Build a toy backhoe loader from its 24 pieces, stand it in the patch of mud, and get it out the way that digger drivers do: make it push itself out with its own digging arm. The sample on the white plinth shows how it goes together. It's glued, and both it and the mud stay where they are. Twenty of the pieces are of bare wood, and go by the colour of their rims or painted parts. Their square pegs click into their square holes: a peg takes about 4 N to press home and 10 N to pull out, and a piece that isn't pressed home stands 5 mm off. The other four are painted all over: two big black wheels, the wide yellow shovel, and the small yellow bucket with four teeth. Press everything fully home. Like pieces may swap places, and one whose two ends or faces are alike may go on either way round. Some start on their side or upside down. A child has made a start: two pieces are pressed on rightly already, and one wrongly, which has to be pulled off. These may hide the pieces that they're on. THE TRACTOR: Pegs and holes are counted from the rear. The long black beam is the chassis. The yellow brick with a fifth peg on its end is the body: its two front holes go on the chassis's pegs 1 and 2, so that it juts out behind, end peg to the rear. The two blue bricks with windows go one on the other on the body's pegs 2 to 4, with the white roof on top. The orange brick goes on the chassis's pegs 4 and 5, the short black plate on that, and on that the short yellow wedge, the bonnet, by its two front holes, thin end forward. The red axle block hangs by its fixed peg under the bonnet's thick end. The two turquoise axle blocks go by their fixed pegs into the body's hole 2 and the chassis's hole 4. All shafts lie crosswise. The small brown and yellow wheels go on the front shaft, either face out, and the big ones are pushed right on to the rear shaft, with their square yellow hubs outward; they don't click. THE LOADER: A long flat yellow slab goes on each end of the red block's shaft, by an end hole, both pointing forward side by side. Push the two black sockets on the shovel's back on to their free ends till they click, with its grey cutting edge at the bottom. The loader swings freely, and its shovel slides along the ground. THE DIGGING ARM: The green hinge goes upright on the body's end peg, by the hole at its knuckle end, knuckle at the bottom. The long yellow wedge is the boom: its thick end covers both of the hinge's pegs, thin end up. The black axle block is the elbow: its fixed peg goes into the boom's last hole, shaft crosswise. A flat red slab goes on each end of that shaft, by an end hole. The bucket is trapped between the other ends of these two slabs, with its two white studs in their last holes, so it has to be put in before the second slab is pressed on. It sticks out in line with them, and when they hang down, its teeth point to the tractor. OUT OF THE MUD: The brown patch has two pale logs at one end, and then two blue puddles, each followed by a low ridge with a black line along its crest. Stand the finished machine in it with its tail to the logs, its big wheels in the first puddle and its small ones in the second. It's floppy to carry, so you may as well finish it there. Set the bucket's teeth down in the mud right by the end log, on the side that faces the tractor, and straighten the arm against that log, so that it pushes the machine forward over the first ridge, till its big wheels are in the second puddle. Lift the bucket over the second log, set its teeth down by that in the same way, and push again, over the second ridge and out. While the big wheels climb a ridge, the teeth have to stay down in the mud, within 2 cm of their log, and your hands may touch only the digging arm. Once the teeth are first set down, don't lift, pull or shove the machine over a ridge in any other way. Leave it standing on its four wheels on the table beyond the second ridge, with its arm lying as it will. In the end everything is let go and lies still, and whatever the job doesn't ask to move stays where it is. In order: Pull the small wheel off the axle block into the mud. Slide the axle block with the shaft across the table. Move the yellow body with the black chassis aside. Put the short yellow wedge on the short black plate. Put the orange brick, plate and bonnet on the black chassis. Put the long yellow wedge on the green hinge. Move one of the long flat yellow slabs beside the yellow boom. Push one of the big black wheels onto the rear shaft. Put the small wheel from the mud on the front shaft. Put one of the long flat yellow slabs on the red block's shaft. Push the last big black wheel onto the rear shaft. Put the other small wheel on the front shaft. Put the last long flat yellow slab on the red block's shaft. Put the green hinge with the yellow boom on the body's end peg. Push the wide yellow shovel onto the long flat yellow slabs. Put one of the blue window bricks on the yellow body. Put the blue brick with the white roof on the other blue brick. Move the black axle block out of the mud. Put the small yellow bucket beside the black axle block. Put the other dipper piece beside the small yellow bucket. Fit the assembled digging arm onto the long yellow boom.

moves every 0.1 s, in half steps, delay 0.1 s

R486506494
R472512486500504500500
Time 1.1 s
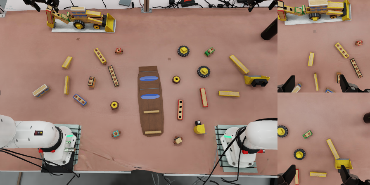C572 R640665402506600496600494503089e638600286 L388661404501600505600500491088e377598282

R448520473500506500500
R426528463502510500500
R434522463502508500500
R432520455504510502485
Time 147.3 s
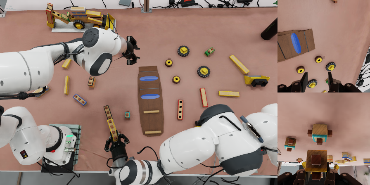C572 R459744269470551581407501464032e567639255 L496695366543584533502463593044e389597272

R500520498
R500516498
R500514498
R500510498
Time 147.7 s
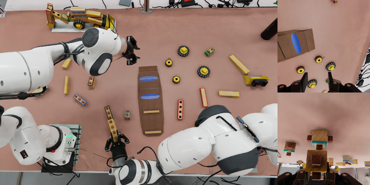C572 R459747269471551581406502465032e565641255 L496695366543584533502463593044e389597272

R500510498
R500506496
R500504494
R500502494
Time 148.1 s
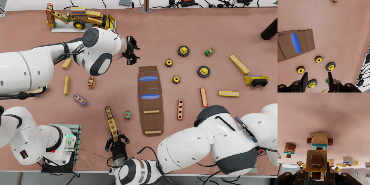C572 R459749269471551581406502465032e565642255 L496695366543584533502463593044e389597272

R500502494
R502502492
R502502492
R502502494
R500500494
R500500496
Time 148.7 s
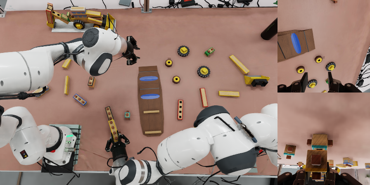C572 R459749268471552581406502465032e565642255 L496695366543584533502463593044e389597272

R500498496
hold
hold
hold
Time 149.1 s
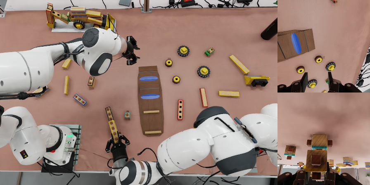C572 R459749267471551581406500466032e565642254 L496695366543584533502463593044e389597272

hold
hold
hold
hold
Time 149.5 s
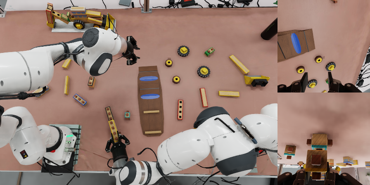C572 R459749268471551581406500466032e565642254 L496695366543584533502463593044e389597272

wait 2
R500500498
R500500496
R500502496
R500502498
R500504500
R500506500
R500506500
R500508500
R498508500
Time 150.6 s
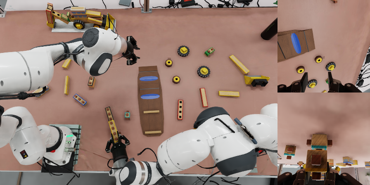C572 R459749267471551581406500466032e565642254 L496695366543584533502463593044e389597272

R498508500
R498508498
R498508498
R498508498
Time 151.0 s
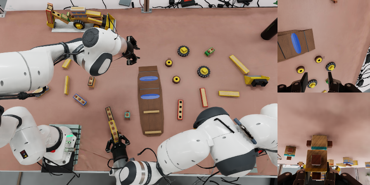C572 R459750267471551581406500466032e565643254 L496695366543584533502463593044e389597272

R498506500
R498506500
R498506500
R498508500
R498508500
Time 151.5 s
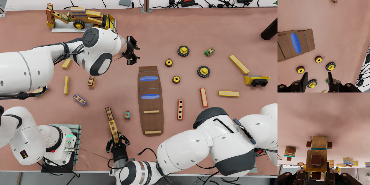C572 R459751267471551581406500466032e564643254 L496695366543584533502463593044e389597272

R498506500
R498504500
R498504500
R498504500
R498504500
R498504500
R498504500
R498504500
R500504500
R500504498
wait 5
R502510498498500498490
R502516498
R504520496
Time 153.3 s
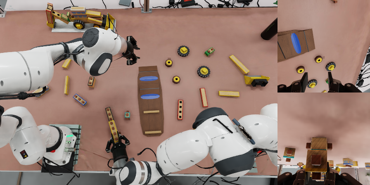C572 R459752267471551581406500466032e564644254 L496695366543584533502463593044e389597272

R506524496496502498490
R508526496
R508532494494502496490
R510538494494502496490
R510544494492502496490
R512550492492502496490
R514554492492502494490
R514554492492502494490
R514554492492502494490
R514554492492502494490
R514554492492502494490
R510544494494502496490
R508532496494502496490
R506524498496502498490
R502514498498502498490
R502510500
R500508500
R500508500
R502508500
R502508500
R502508500
R502508500
R502508500
R502508500
R502508500
R502508500
R502508500
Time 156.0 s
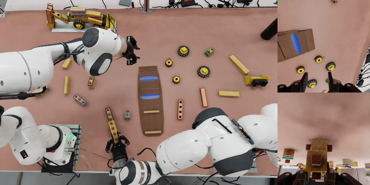C572 R459752267471551581406500466032e564644254 L496695366543584533502463593044e389597272

R502506502494502496490
R502506504490502494490
R500506506488502494490
R502506506484502492490
R506506508484502490490
R510506506484502488490
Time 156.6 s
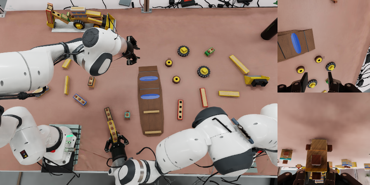C572 R457752268470553580406499465032e564644254 L496695366543584533502463593044e389597272

R514506506484502488490
R516506504486502488490
R518506502488502488514
R520504498490502490512
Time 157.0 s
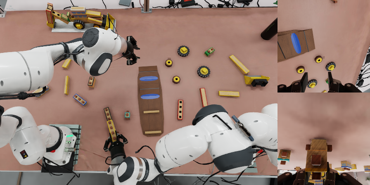C572 R456752268470556577406499465032e564644256 L496695366543584533502463593044e389597272

R520504498490502490512
R520502498494502492507
R522490492496502492500
R524482484498502492500
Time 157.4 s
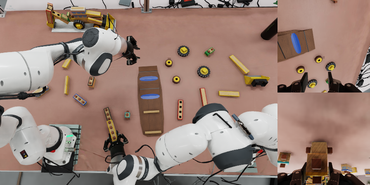C572 R456754268471559576406499465044e564644257 L496695366543584533502463593044e389597272

R528468470498502492500
R532454460500502494500
R536444458502502494500
R540436458504502494500
